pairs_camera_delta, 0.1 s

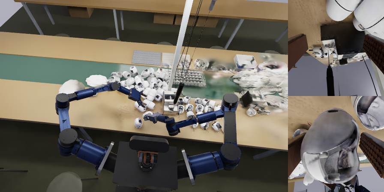R 37 164 1267, -39 2 92, -89 24 -38, 68. L 19 39 1325, 73 35 59, 4 -88 47, 73. Camera 1285, 3 -55 -83

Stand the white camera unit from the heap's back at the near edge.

R: position x=-1 y=+12 z=+4 rotation rx=-1.2 ry=+0.2 rz=-3.2 grip=-10 | L: position x=+6 y=-3 z=+11 rotation rx=-0.7 ry=-4.2 rz=-2.6 grip=+2
